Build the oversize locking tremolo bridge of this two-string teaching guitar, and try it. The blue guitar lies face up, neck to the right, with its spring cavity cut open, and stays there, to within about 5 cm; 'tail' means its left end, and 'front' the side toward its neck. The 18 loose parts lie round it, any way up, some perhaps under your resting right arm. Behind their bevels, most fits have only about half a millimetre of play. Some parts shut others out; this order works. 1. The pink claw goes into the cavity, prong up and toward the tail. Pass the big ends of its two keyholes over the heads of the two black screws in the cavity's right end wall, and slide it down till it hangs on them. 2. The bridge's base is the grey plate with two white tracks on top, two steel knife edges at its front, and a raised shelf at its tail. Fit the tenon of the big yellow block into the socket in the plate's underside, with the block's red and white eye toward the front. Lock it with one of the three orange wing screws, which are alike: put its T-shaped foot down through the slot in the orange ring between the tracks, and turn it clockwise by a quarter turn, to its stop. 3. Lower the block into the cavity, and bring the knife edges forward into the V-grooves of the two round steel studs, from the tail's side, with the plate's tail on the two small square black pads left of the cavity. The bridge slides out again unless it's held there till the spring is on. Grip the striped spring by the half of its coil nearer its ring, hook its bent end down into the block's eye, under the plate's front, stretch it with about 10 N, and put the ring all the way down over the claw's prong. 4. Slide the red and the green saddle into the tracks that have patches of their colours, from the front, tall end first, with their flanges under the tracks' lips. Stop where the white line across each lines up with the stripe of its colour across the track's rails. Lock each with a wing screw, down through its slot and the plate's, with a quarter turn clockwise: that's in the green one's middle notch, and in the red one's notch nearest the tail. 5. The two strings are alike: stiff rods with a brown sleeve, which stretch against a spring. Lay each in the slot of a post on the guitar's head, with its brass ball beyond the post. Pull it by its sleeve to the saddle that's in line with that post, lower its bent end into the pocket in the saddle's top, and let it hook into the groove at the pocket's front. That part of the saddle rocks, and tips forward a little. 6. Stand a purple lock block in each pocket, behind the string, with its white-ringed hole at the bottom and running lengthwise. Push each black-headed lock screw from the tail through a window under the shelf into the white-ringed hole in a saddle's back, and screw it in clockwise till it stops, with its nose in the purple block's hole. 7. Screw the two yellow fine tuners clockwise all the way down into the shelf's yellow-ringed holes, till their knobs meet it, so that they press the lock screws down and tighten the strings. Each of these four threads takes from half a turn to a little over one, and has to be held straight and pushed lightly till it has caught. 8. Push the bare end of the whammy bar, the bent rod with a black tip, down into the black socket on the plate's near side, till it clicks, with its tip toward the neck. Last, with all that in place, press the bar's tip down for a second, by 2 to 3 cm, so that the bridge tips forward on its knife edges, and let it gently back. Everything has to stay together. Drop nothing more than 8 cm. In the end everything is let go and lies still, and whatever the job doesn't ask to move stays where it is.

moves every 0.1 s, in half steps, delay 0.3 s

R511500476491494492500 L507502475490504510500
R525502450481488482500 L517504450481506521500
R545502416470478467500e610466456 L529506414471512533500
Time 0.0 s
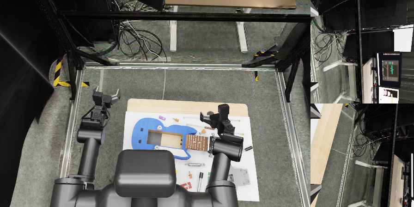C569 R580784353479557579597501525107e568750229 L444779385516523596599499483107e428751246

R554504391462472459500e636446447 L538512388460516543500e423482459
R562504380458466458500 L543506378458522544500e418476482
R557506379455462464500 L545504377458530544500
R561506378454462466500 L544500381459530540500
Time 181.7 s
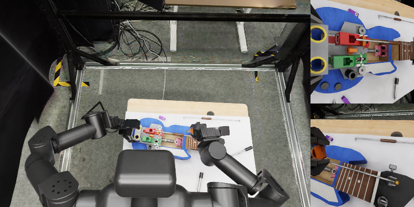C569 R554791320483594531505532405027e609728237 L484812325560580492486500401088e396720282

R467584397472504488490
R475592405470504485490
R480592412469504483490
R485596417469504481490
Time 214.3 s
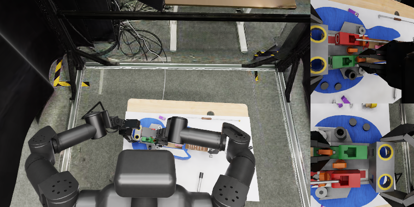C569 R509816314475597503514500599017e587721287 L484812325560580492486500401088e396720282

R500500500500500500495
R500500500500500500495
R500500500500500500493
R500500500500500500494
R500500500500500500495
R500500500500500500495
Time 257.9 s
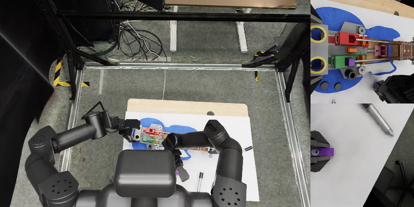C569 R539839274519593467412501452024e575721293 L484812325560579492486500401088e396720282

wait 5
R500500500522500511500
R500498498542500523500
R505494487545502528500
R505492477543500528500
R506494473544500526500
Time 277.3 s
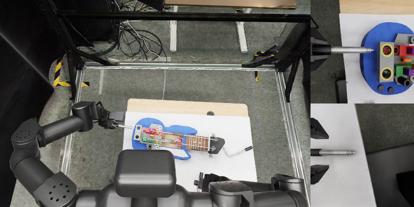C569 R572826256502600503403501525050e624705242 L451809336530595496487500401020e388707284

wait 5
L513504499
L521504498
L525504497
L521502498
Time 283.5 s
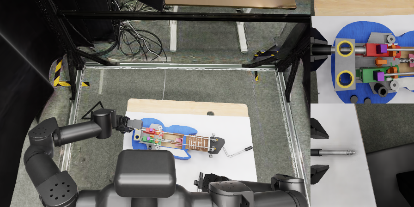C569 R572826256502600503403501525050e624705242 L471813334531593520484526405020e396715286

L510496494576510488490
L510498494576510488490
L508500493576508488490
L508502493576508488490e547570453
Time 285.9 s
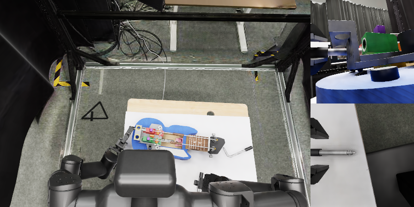C569 R572826256502600503403501525050e624705242 L474811333552483584494597523031e414743263

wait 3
L501504504481508502500
L502510509461516502500
L493504513434514502500
L494502511413508506500
L494488507406502508500
L496484507406496510500
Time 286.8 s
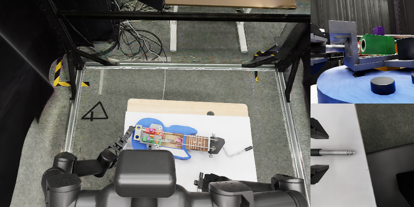C569 R572826256502600503403501525050e624705242 L474816334558511581492599492031e404736267

L498480510408494511500
L500482510410494511500e490460535
L500484510410496511500e517478547
L502488511408494511500
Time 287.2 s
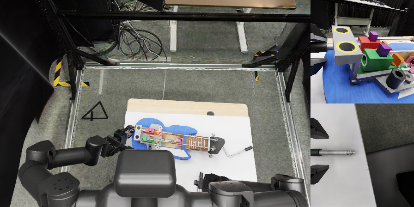C569 R572826256502600503403501525050e624705242 L474817332554568551486566426032e391721274

L502490511407494513500
L502492509407494513500
L502496509426494511500
L505500507447496509500
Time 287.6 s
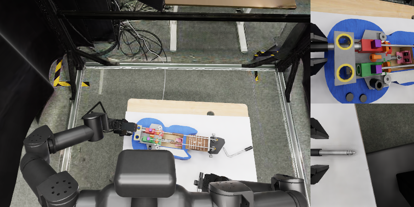C569 R572826256502600503403501525050e624705242 L473816331545589492486498401032e398717285

L503502503474498505500
L507502506
hold
hold
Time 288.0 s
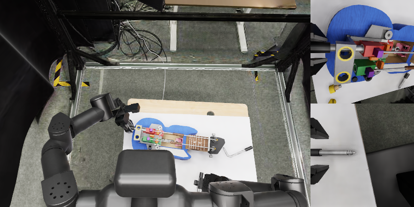C569 R572826256502600503403501525050e624705242 L473815332541581458490458410032e413719295

hold
L500500498500500500468
L500500498500500500468
L500500498498500500480
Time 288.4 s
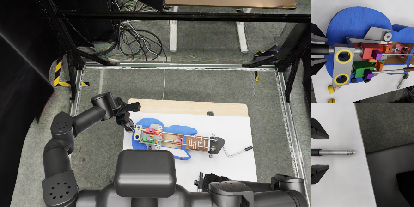C569 R572826256502600503403501525050e624705242 L473815332541581458490458410032e415719296

L500500500498500500480
L500500500500500500480
L500498500516502501490
L502498500533502501490
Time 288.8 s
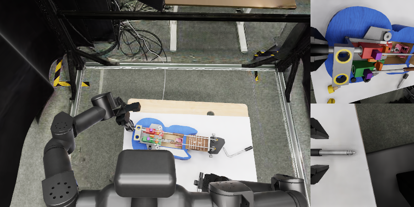C569 R572826256502600503403501525050e624705242 L473815332541581458490458410021e414719296

L504494501552504495490
L503494503567506492490
L504494501572508491490
L504494501572508489490
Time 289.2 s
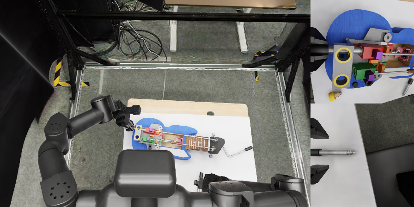C569 R572826256502600503403501525050e624705242 L473815332540589477489480403021e406717292

L504492501572506487490
L504492499572506489490
L504494499572506489490
L504496499570506488490e491534447
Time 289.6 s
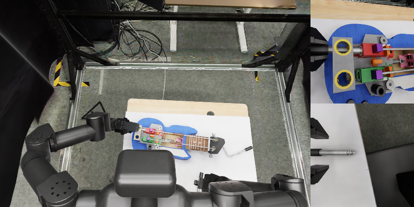C569 R572826256502600503403501525050e624705242 L474815334546585525484535408021e393717281

L502496498570506488490e504542452
L503496497570506488490
L505496497572506489490
L505498497572506489490
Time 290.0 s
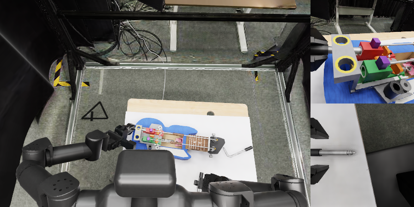C569 R572826256502600503403501525050e624705242 L474813335554556562485579441021e391723271

L505498497572506491490
L505498497572506491490
L502500498555504491490
L502502498540502494490
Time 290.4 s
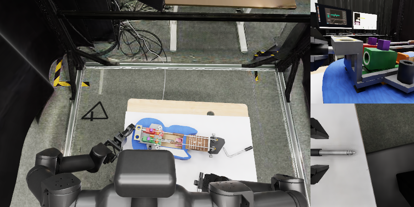C569 R572826256502600503403501525050e624705242 L475812335561512578490599493021e400734266

L504502499521500498490
L504502501
hold
hold
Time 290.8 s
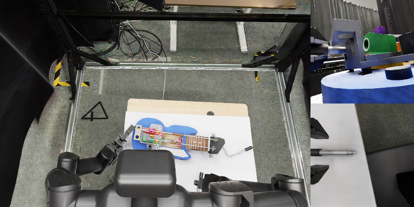C569 R572826256502600503403501525050e624705242 L475811335562485577495597524021e413742265

L500500498500500500514
L500500498500500500512
L500500500500500500510
hold
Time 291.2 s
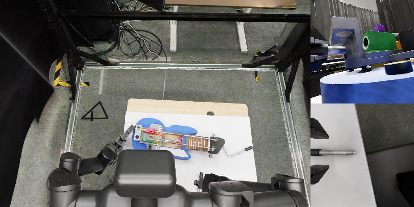C569 R572826256502600503403501525050e624705242 L475811335562485577494597524022e415743265

hold
hold
hold
hold
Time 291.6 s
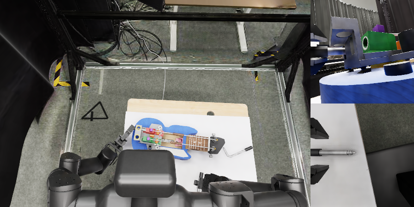C569 R572826256502600503403501525050e624705242 L475811335562485577494597524032e411741265

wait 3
L500506500475498501500
L498508500453498500500
L492498500425496504500
L491498502402494510500
L495484503397494511500
L498478510399494511500
L497478512401494512500
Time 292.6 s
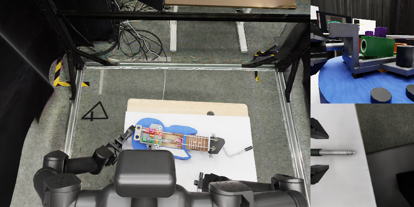C569 R572826256502600503403501525050e624705242 L475817334559525577490597477032e400734266

L499480512401494514500e511472552
L499484512401494514500e543490565
L502490511397492513500
L501492513420494511500
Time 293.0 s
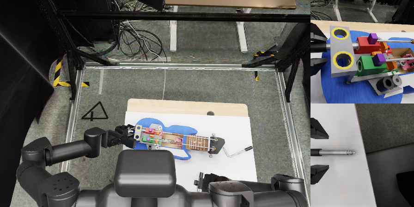C569 R572826256502600503403501525050e624705242 L474817331550582528484540410033e392721276

L502496511443494510500
L502498509472498506500
L502500509
hold
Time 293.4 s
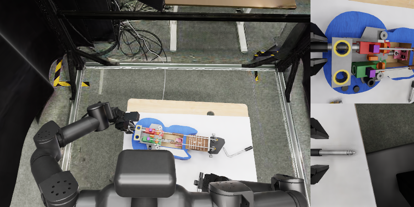C569 R572826256502600503403501525050e624705242 L474815331543587474488477403033e403720288

hold
hold
hold
hold
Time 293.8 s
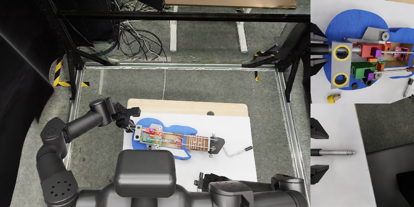C569 R572826256502600503403501525050e624705242 L474815332542587472488475404033e407720291

L500500500500500500467
L500500500500500500467
L500500500500500500479
L500500500500500500479
L500500500500500500479
L502498502516500499490
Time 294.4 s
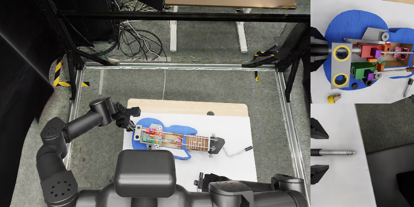C569 R572826256502600503403501525050e624705242 L474815332542587472488475404022e405720290

L503498503533502499490
L504498501544502497490
L504496501550504494490
L504496501549504492490
L504496499545504491490
L504496499544504493490
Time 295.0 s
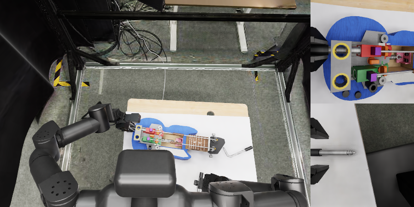C569 R572826256502600503403501525050e624705242 L474815333542591499486505401022e398719285

L504496499544504493490
L504496499544504493490
L504496499545504491490
L502496498545504491490
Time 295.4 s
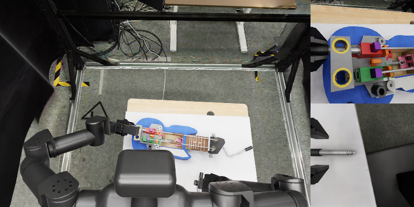C569 R572826256502600503403501525050e624705242 L475815334546585524484535408022e392720278

L502498498544504493490
L502498498542504493490
L502498498542504493490
L502498498544502493490e513530470
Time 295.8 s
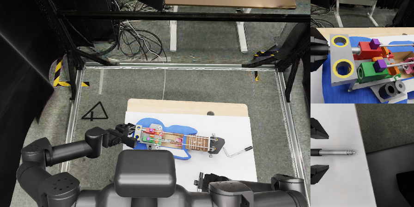C569 R572826256502600503403501525050e624705242 L475814335552567552484568428022e390722271

L500500500500500500490
L500500500500500500490
L502490502515502499490
hold
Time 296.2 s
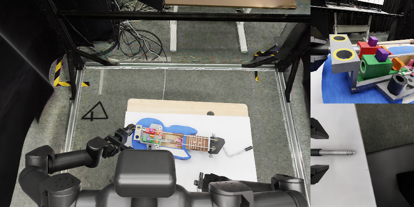C569 R572826256502600503403501525050e624705242 L475814335555555564485581443022e390726267

hold
L500498502500500500514
L500498502500500500511
L500498502500500498509
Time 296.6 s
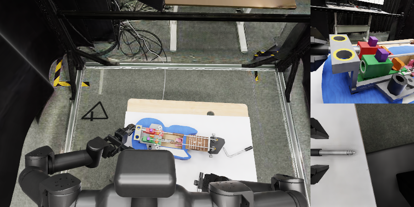C569 R572826256502600503403501525050e624705242 L475813335555551566485584448022e390726267

hold
hold
hold
hold
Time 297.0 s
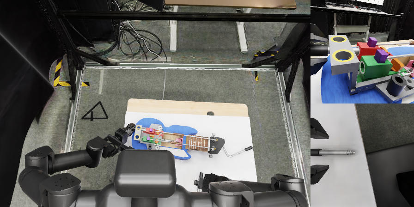C569 R572826256502600503403501525050e624705242 L475813335556550566485584448031e390726267

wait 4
R500514500500500500491
R500528500500500500491
R497536497500500502483
R497534495500500502487
R499528496498500500492
R497524495
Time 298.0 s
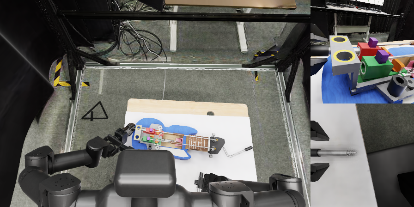C569 R572831257501600504403500525038e623707243 L475813335556550566485584448032e390726267

R497520495
R497516495
R499516496
R497516495
